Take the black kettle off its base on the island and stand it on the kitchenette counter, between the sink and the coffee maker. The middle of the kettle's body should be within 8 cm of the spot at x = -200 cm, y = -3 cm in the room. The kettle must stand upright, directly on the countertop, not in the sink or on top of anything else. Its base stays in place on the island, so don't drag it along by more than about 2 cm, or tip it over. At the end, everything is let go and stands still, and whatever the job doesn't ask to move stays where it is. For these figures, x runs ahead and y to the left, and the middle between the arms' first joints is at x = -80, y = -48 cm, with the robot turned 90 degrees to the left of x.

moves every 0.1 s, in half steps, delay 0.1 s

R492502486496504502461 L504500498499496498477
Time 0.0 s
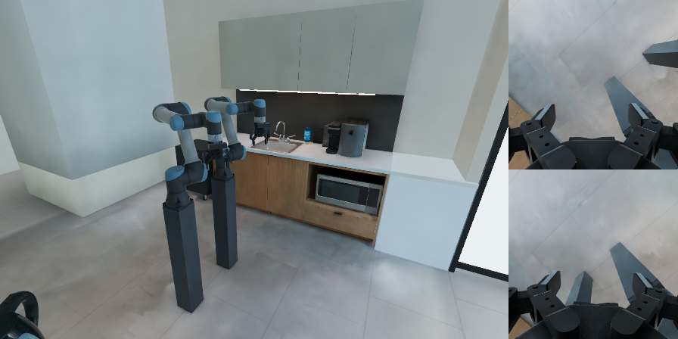C521 R448621570500600502405501468085 L510617678502600498407501465085

R485504472495506503461 L507498496500490496477
R471510443489514506461 L512498493500482491477
R459516422485520510490 L517498493499474487490
R442522390480528513475 L524496489498464480488
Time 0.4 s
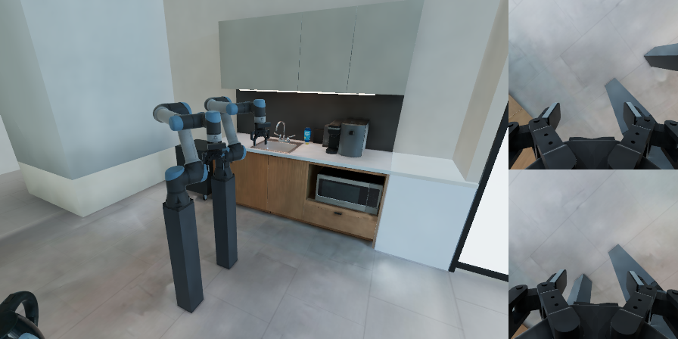C521 R446621565499600499404499471057 L511617678504600497408503460062

R427528367476534518489 L527496487499456478500
R412532341470540521500 L535496485498448471500
R402536321467544523500 L539494483497442470500
R395538309465546524500 L542494481498436467500
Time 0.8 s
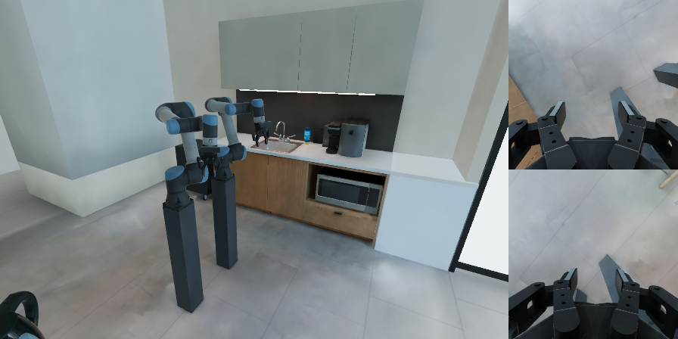C521 R436624545489599487401488489046 L515615676517599499420513441062

R391538302463548525500 L542494481497434465500
R387540299463550525500 L544494480497432465500
R386540298462552526500 L544494480496432463500
R385540299462552526500 L544494480496432463500
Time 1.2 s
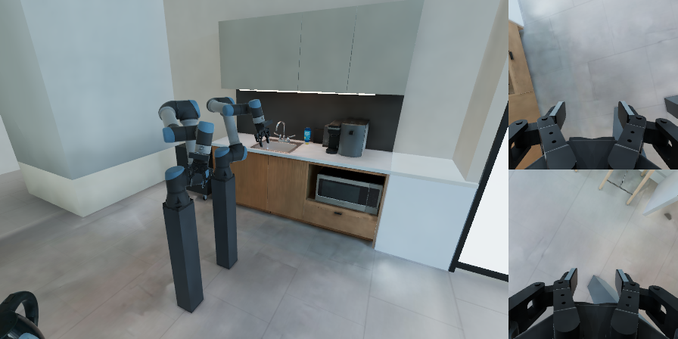C521 R425627524478594476403479508046 L520614673529596503440521423062

R385540299462552526500 L544494480496432463500
R385540299462552526500 L544496480497432465500
R386540298462552526500 L544496480497430465500
R385538296462550526500 L546494479497430465500
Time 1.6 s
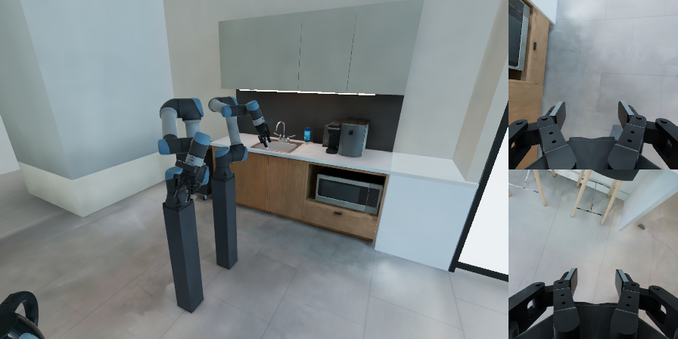C521 R412632499462587468410472533046 L526613671541591512468526409062

R385538296462550526500 L546492479499430464500
R385538296462550526500 L546490479498432462500
R386538298461552524500 L546490479498432462500
R386538298461552524500 L545490478498432462500
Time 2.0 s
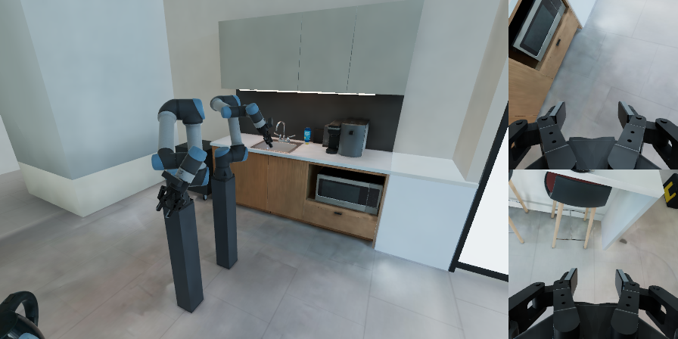C521 R398636474446576464422471555046 L531612669549584524500528404062

R388538297461552524500 L543490479498432462500
R388538297461550524500 L543490479496432463500
R389538298462550526500 L543490479496432463500
R387538299462550526500 L543490479496432463500
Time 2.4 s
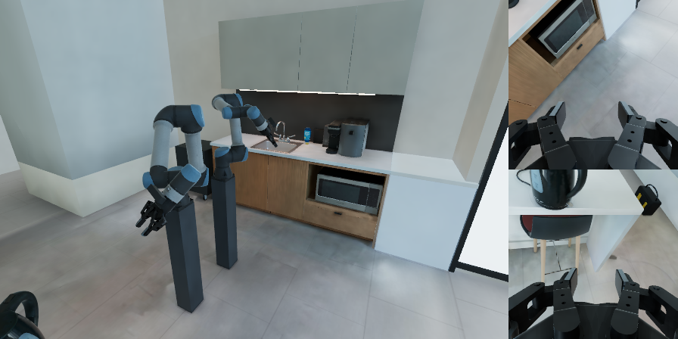C521 R385640449431564466439475575046 L537610667552577537531523408062

R387540299462552526500 L543490479499432464500
R387540299462552526500 L544492480499432464500
R388540301462550526500 L545492482499432464500
R394540312463548525500 L541492484498434467500
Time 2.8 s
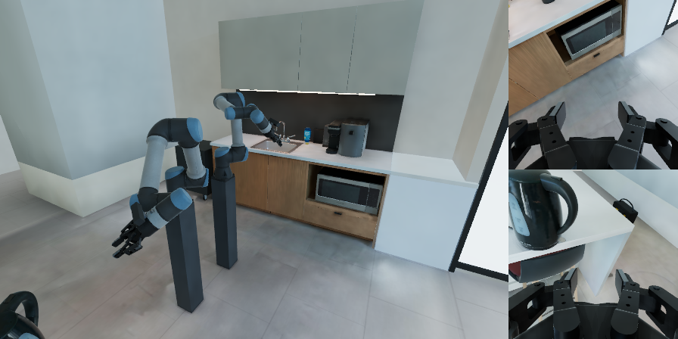C521 R372644424418551472459483590046 L542609664550570551559515421062

R400538322465546524500 L540492485498438467500
R412534345469540519500 L534494488498446471500
R422532363473536517500 L530494488500452475500
R438526392478528514500 L525496491500462479500
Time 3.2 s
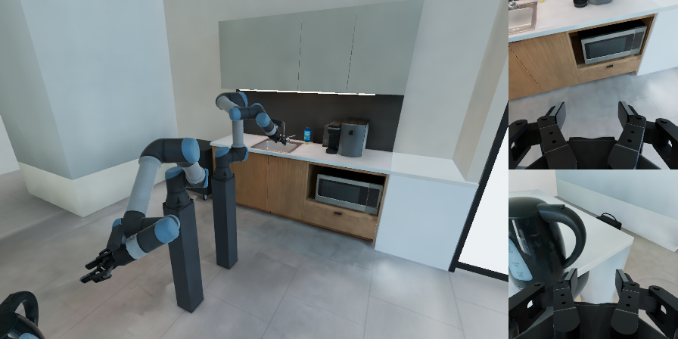C521 R361647403410540482477494597046 L546608662545564562578505438062

R451522415483522511500 L519498494500470484500
R466518446490514508500 L514500497500480491500
R478514469496508505500 L508500498500488496500
R487512484 L504502500501492497500
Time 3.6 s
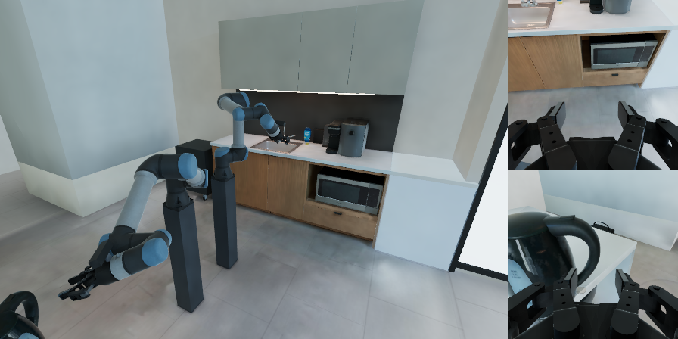C521 R355649393407535487486500599046 L548607661541562567585500447062

R493510492
R496508497
R497508499 L501504502
R497508499 L499502503
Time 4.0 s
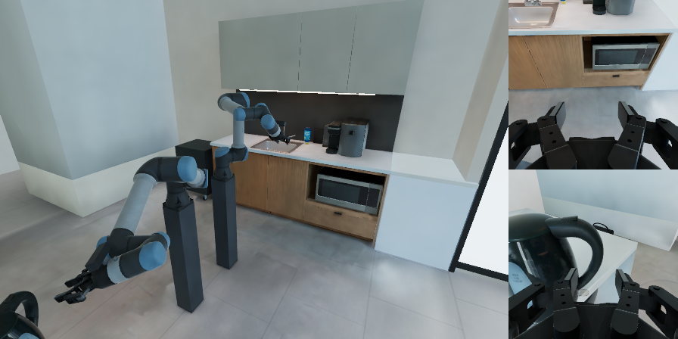C521 R355649393407534487486500599046 L548607661541562567586500449062

R498508501 L499502503
R496508502
R496508502
R496508502
R498508501
R498508501
R498508501
R498506501
R498506501
R498506501
R498504501
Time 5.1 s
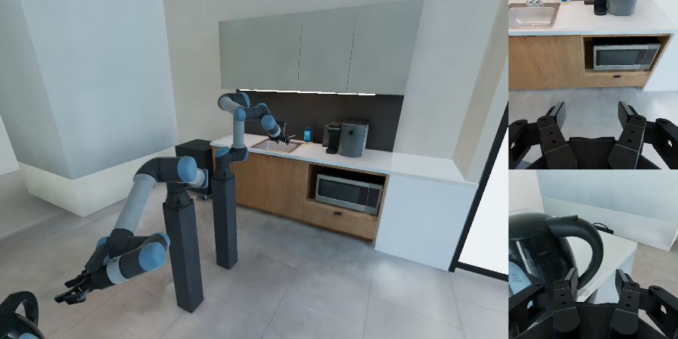C521 R355649393407534487487500599046 L548607661540561568586500449062

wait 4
R488504500
R476506497
R451510495500498500500
R432514492500496500500
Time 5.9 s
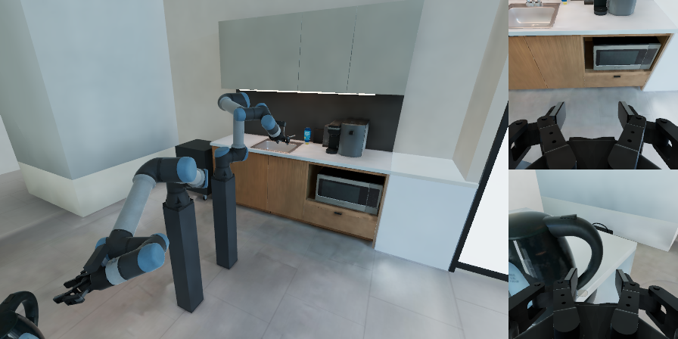C521 R353650392407534488487499599046 L548607661540561568586500449062

R415518490
R403522489500494500500
R405524489
R407526489
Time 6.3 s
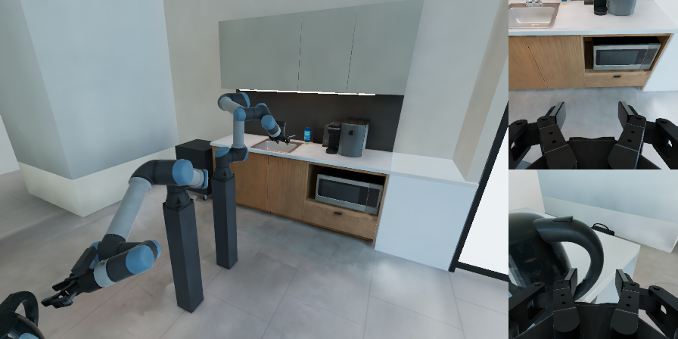C521 R342652391407534486485499599046 L548607661540561568586500449062

R418526488
R427524488
R441518489
R453514489
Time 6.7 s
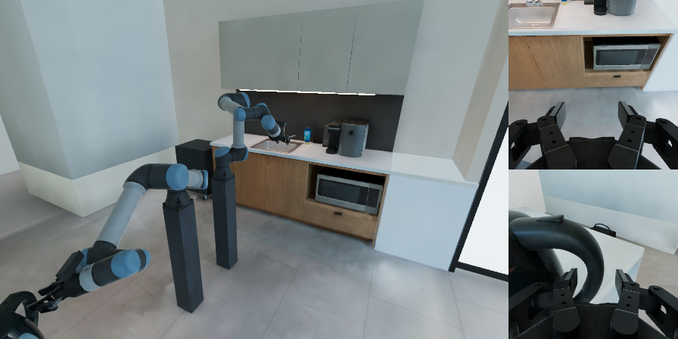C521 R332656390407534486484499599046 L548607661540561568586500449062

R468508492
R481502494
R491500496
R495498496
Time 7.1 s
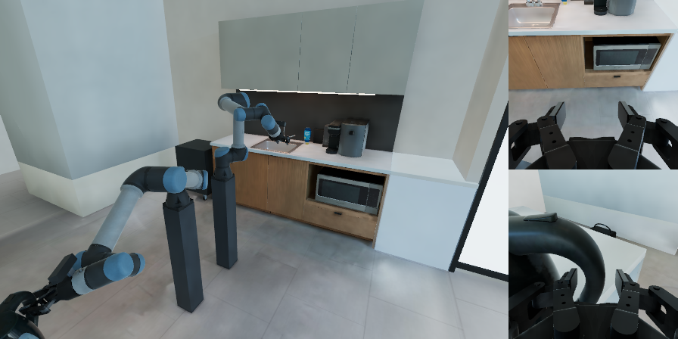C521 R329657390407534485484499599046 L548608661540561568586500449062

R498496496
R498496496
R501496497
R501496497
R501496497
R501496497
R501496497
R501496497
R501496497
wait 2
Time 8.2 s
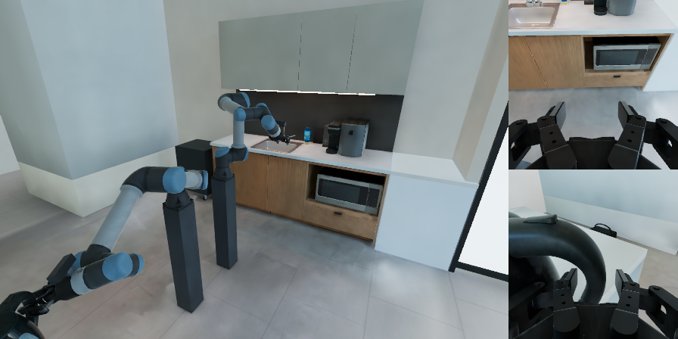C521 R328657389407534485484499599046 L548608661540561568586500449062

R500500500500500500460
R501500502500500500460
R501502502500500500460
hold
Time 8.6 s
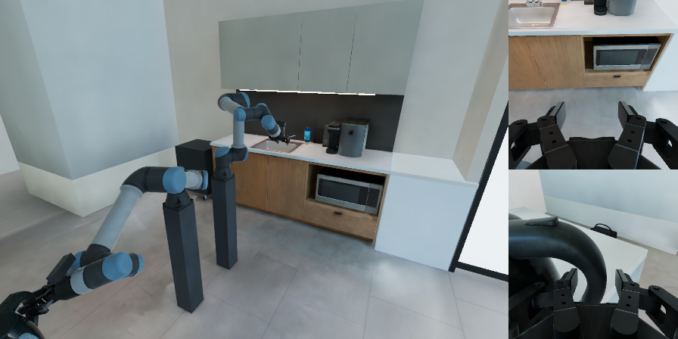C521 R328657389407534485484500599032 L548608661540561568586500449062

R501502502500500500468
R501502502500500500477
R501500502500500500477
R500500500500500500477
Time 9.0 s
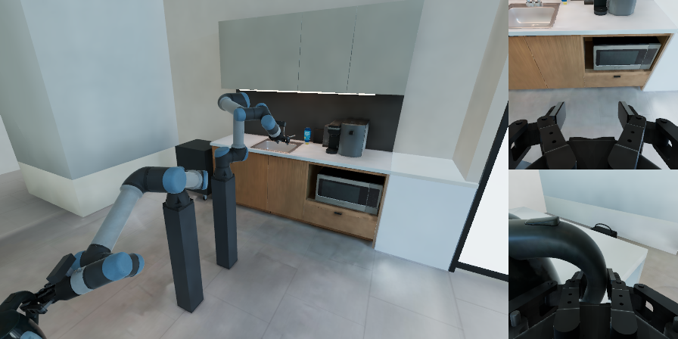C521 R328657389407534485484500599024 L548608661540561568586500449062

R500490500
R500478500
R500462500
R500446500
R500432500
R500424500
R500424500
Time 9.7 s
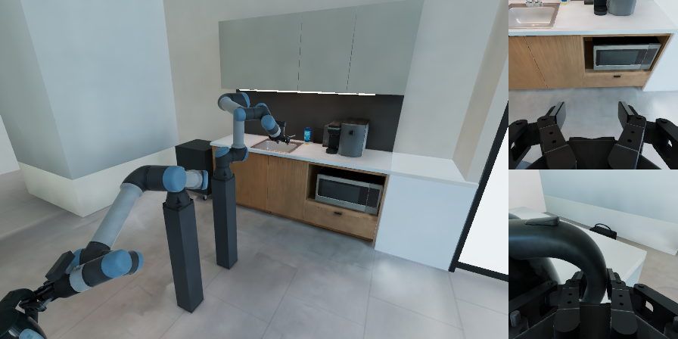C521 R328653389407535485484498599024 L548608661540561568586500449062

R500428500
R500442500
R500454500
R500464500
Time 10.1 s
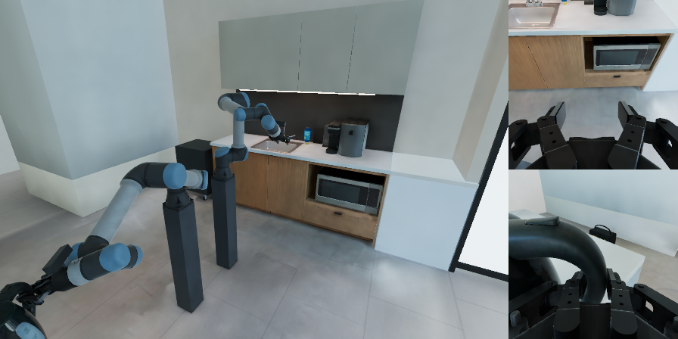C521 R328648389407535485484498599024 L548608661540561568586500449062

R500470500
R500476500
R500482500
R500490500
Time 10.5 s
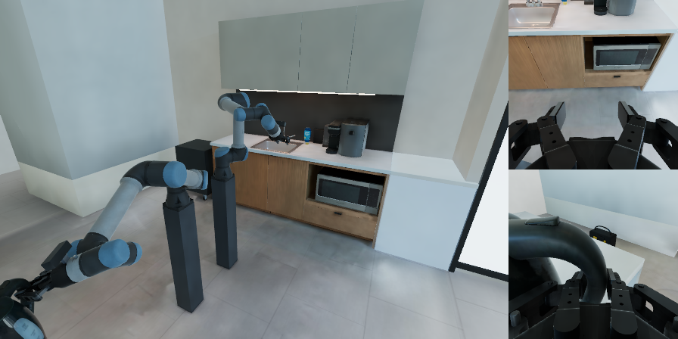C521 R328644389407534485484499599024 L548608661540561568586500449062

hold
hold
R500506500
R500506500
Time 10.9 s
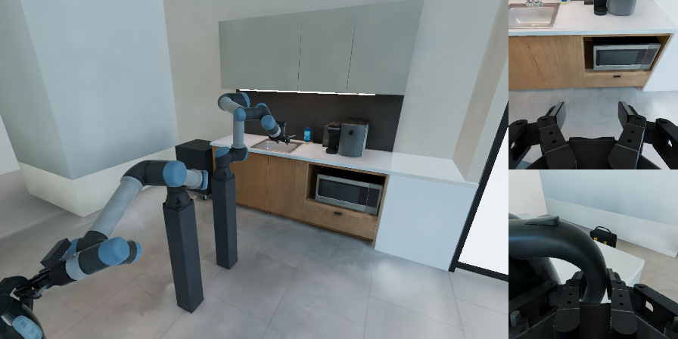C521 R328643389407534485484500599024 L548608661540561568586500449062

R500506500
R500506500
R500506500
R500506500
R500506500
R500506500
R515506506500496500490 L501500497
R529506511500492500490 L502502495
R558504523500484500490 L500502491498498501500
R584498532500478500490 L499502487
R617494547500468500490 L499502482496496502500
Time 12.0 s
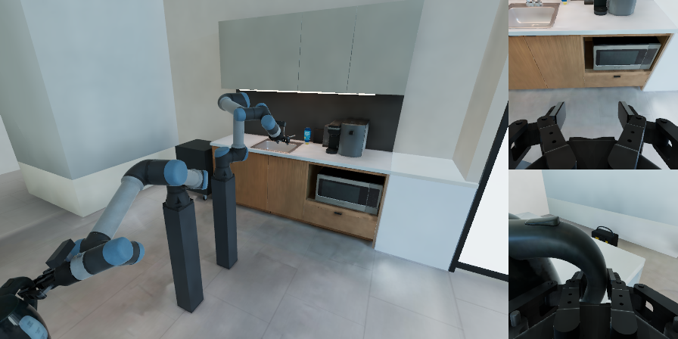C521 R334645392408534480479499598024 L548608660540562568586500449062

R642492559500462500490 L499504478496494502500
R668490574500454500490 L498504476496492502500
R687490587500448500490 L499504473495492503500
R699490596500444500490 L497504470495492503500
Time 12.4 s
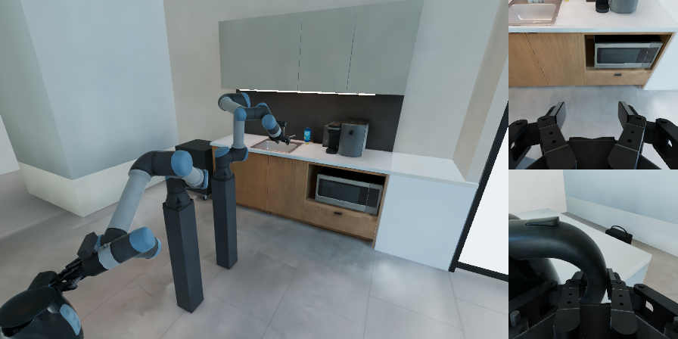C521 R350645398412534467465499593024 L548608658538563568587500451062

R705490604500442500490 L498506467494490501500
R708490609500440500490 L497506465494490501500
R709490614499438498490 L498506462494490501500
R707490619497438499490 L497506461494488501500
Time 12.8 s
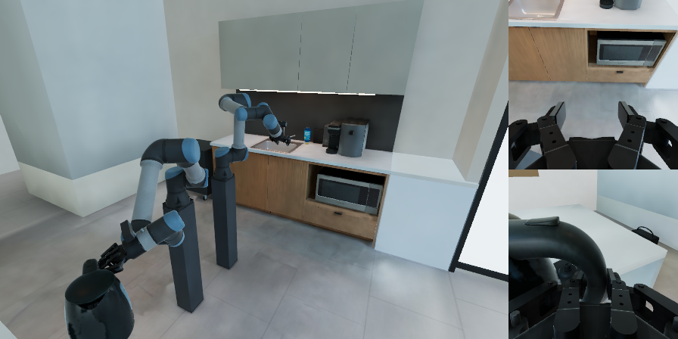C521 R375645410423534447443499582024 L548608655535565567589499455062

R704490623497438499490 L496506456493488504500
R703490628498438501490 L496506452493486504500
R702490631500436500490 L495508450493486504500
R698492635500436500490 L496508447490486503500
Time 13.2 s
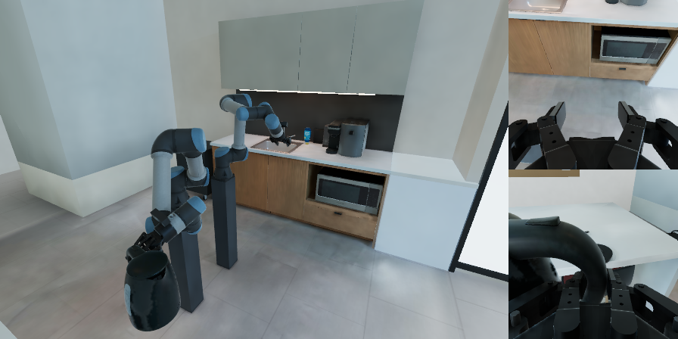C521 R399645425439534429424500565024 L547608650531567567591498459062

R697492638500436500490 L495508446490486503500
R693492643500436500490 L494508444490484503500
R690492647500436500490 L496508443490484503500
R686492651500436500490 L495508441490484503500
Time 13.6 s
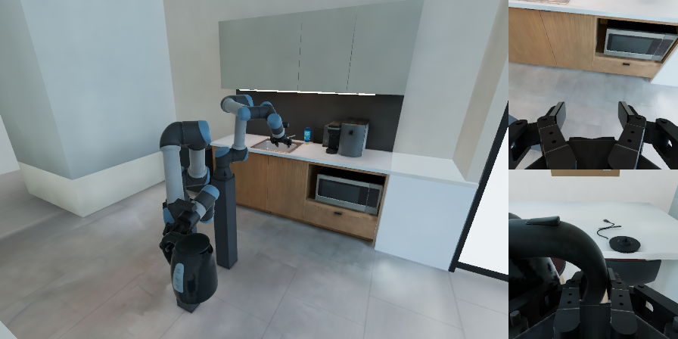C521 R423645441460535415410500543024 L547609644526570566594498465062

R683494655498436501490 L495508441490482503500
R682494660498434501490 L495510441490482503500
R679494664498434501490 L494510439490482503500
R675494669500434500490 L495510441490482503500
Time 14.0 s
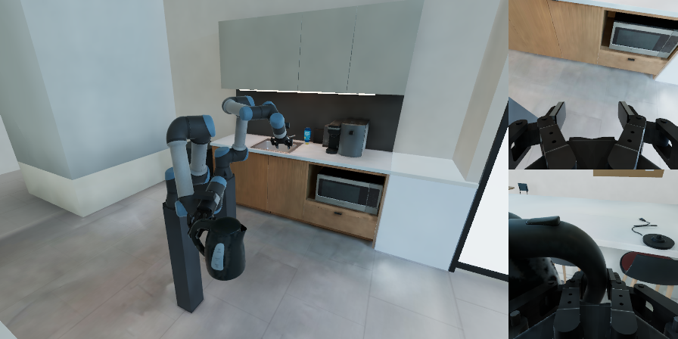C521 R445645459483534408402499518024 L546610637521573565596498472062

R671494671500434500490 L495510441490484503500
R667494675500434500490 L495508441490484503500
R665494679500434500490 L496508443491484505500
R659494682500434500490 L497508445491484505500
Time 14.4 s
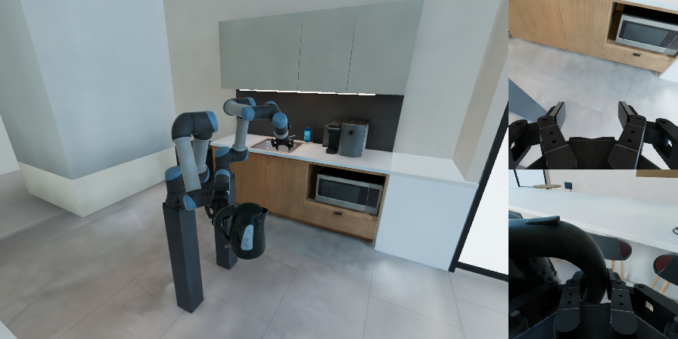C521 R466645479509535407400499491024 L545610630516576563598498479062

R657494685500434500490 L496508447491484505500
R652494690500434500490 L498508451490486503500
R649494692498436501490 L497508454492486502500
R645494697498436501490 L496508456492486502500
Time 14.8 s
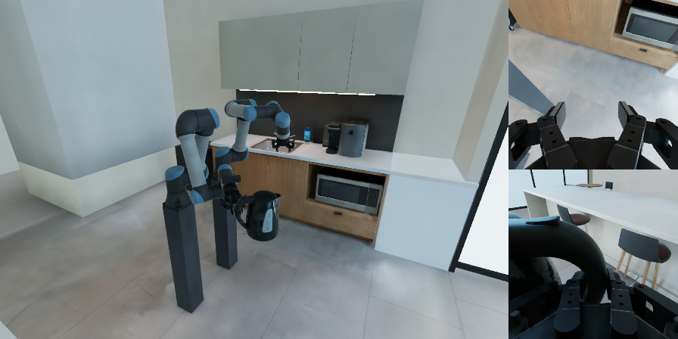C521 R487644504536535413408499461024 L545611624510579560599498485062

R639496700498436501490 L497508458493488504500
R635496704500434500490 L498508462495488503500
R632496706500434500490 L499508464495490503500
R628496708500434500490 L500508466495490503500
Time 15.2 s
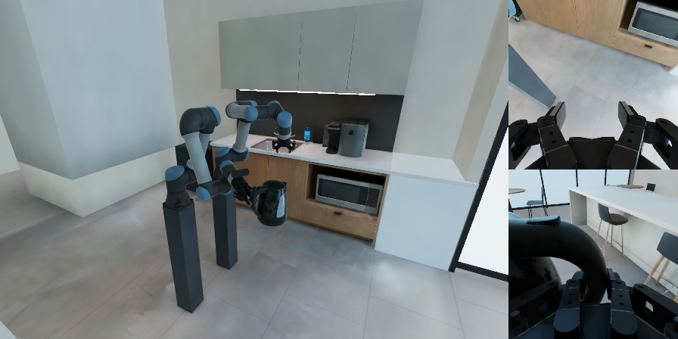C521 R502644524555535424419499441024 L544611620507581559599499490062

R623496711500434500490 L499508469495490503500
R619496713500436500490 L501508472495490503500
R614496716500436500490 L500506475496492502500
R611494718500436500490 L502506478496492502500
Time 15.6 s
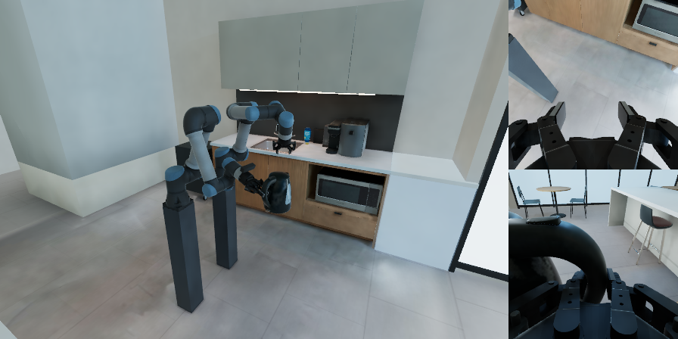C521 R517644549573535441438499422024 L544612616504582557600500493062

R607494720498436501490 L501506481496494502500
R604496722498436501490 L500506484
R601498721499436503490 L501506486
R594500713501440502490 L500506488
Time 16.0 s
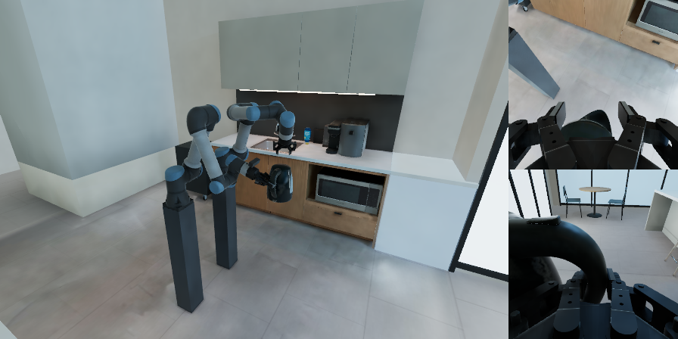C521 R530644575586535462460499408024 L544612614503583556600500495062

R587502703501444502490 L502506492
R576502680501450502490 L502506495
R566502658500456500490 L502504495
R552502627500464500490 L501504497
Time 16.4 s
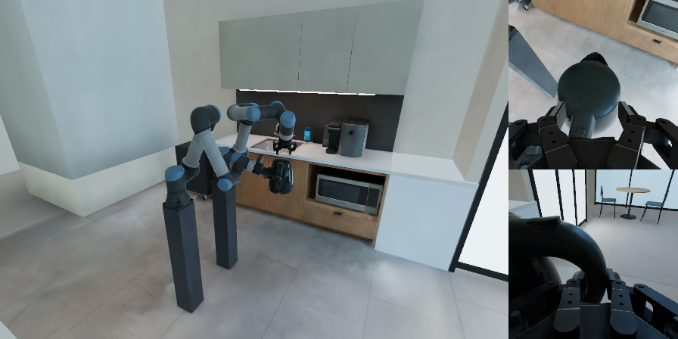C521 R540644598592535482481499402024 L544612613502583556600500496062

R542502600500472500490
R526502568500480500490
R517502543501488502490
R509502525499492503490
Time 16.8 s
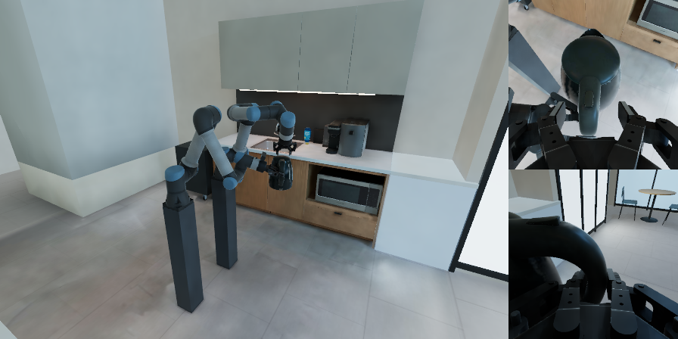C521 R544643609593535492492499400024 L544612613502583556600500496062

R505502513
R502502508
R501500506
R500500504
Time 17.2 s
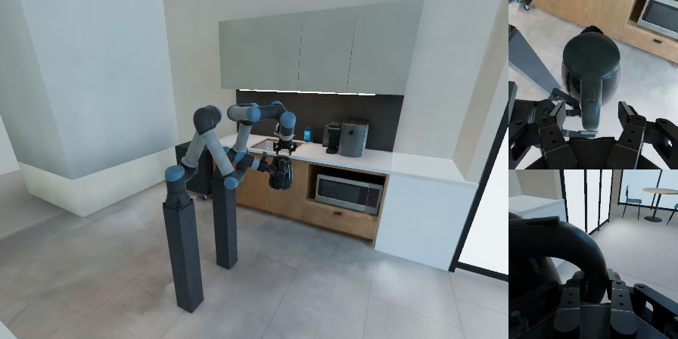C521 R545644610593536493493498400024 L544613613502583556600500496062

R500498504
R499498503
R499496503
R499496503
R498496501
R500496500
R500496500
R500496500
R500496500 L499512507
R500496500 L500524516
R500496500 L499544532502500504500
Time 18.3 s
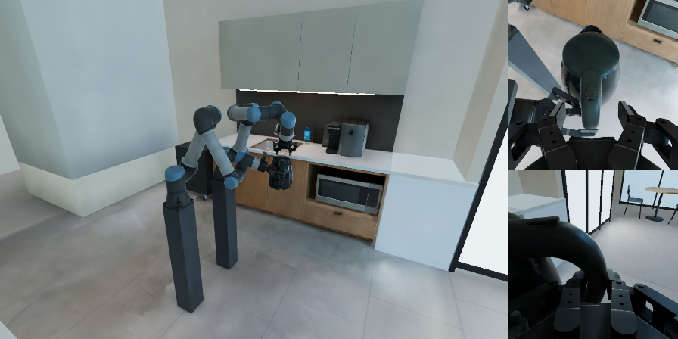C521 R545644610593537494494498400024 L544613613502583556600500496062

L498560547
L499570556503502505500
L498576558
L499572556
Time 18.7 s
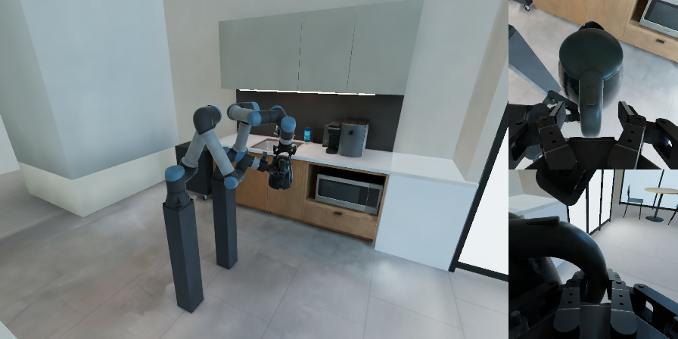C521 R545644610593536494494498400024 L544621618501582557600502496062

L498568554
L497556545
L498544538
L498528526
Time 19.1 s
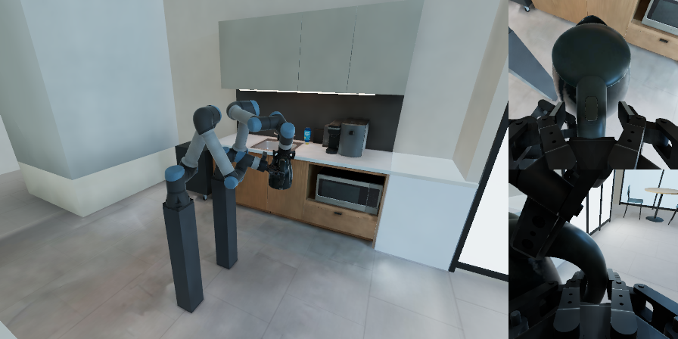C521 R545644610593536494494498400024 L544629624500582557600503496062

L499516519
L500508512
L499502507
L499500507
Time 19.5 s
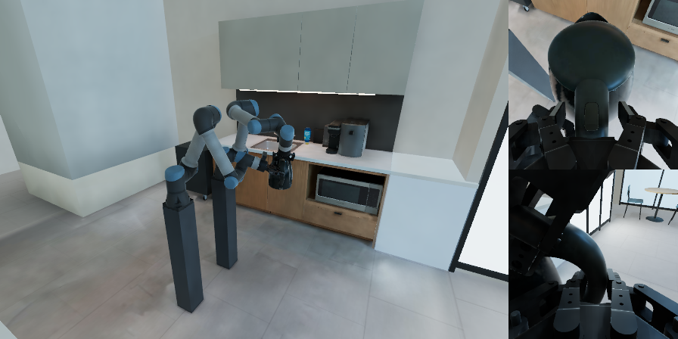C521 R545644610593536494494498400024 L544631626500582557600503496062

L498498505
L498498505
L500496504
L500496504
L500496504
L499498503
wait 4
L500500500500500500460
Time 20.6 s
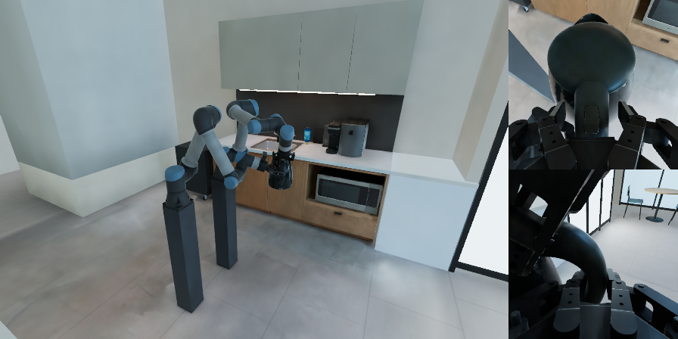C521 R545644610593536494494498400024 L544631626500582557600503495062

L500498500500500500460
L500500500500500500460
hold
L500500500500500500460
